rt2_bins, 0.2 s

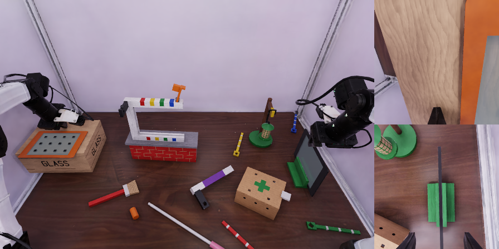R 331 -427 179, 41 -2 -91, -7 -100 0, 54. L 488 490 121, 39 -1 -92, -92 8 -39, 0. Camera -158 -20 663, 77 2 -64, 2 -100 -1

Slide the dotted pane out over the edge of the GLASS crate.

0 128 128 128 128 128 128 107 124 127 130 128 125 128 255
